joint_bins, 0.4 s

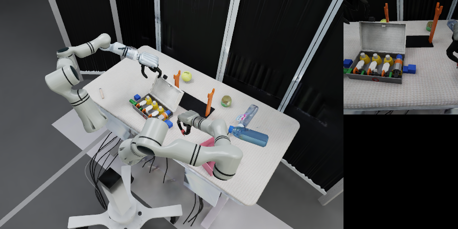R joints 22 -67 53 -100 -35 -33 -85, 289 -156 116, -45 8 -89, 33 94 -8, 14, tips -14 99 105, -32 114 132, -29 87 77, -41 86 60, -60 81 54. L joints -29 -82 -79 -70 -133 49 -105, 440 178 185, -33 -33 -88, 53 -84 12, 58, tips 20 87 122, 43 133 141, 36 84 80, 49 85 63, 64 81 53. Camera -328 -574 1150, 50 40 -77, 63 -78 0

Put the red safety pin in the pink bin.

94 135 145 131 133 110 105 0 128 128 128 128 128 128 128 128 128 128 128 128 128 128 128 121 135 139 123 130 98 85 163 128 128 128 128 128 128 128 128 128 128 128 128 128 128 128
